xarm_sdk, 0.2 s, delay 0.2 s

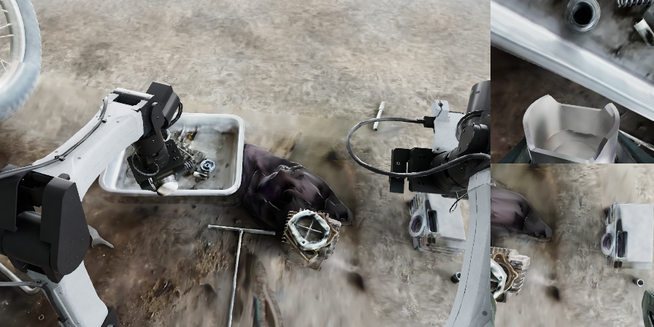R 272 -299 304, 44 0 -90, -1 -100 -1, 98. L 330 188 132, 5 -2 -100, 56 -83 4, 51. Camera -100 -39 830, 58 6 -81, 11 -99 0
right.set_servo_cartesian([272.1, -298.9, 304.3, -179.5, -26.3, -0.9])
right.set_gripper_position(850)
left.set_servo_cartesian([330.0, 187.6, 131.5, 177.7, -1.7, 34.1])
left.set_gripper_position(441)

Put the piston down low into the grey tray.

right.set_servo_cartesian([272.3, -298.7, 304.6, -179.4, -26.3, -0.9])
left.set_servo_cartesian([384.3, 224.7, 125.4, 178.9, -1.2, 20.9])
left.set_gripper_position(387)
